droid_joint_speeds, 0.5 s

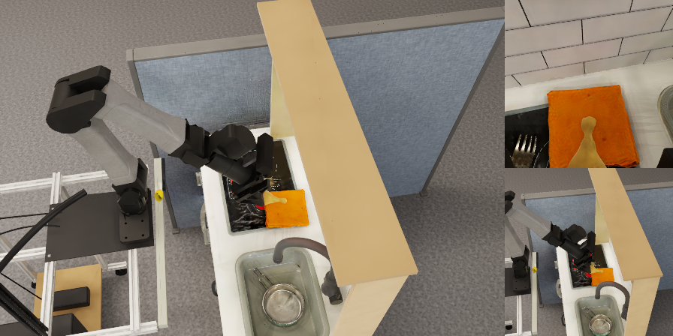R joints -7 74 30 1 3 3, 309 -46 120, 71 -15 -69, -20 -98 0, 39. Camera 189 -686 1124, 9 58 -81, 99 -17 -1

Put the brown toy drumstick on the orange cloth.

[0.00, 0.01, 0.01, 0.00, -0.01, -0.01, 0.62]
